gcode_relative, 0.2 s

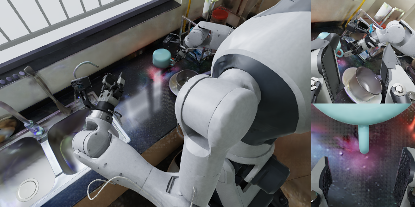R 481 -152 64, 41 16 -90, 35 -94 -1, 62. L 344 282 340, 59 -79 14, -69 -41 60, 37. Camera -65 440 813, 42 -34 -84, -63 -78 0

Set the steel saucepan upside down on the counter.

T1 G91 G1 X-0.7 Y5.7 Z24.9 A3.8 B-1.7 C-0.5 S69.6
T2 G91 G1 X0.0 Y0.0 Z0.0 A0.0 B0.0 C0.0 S37.5
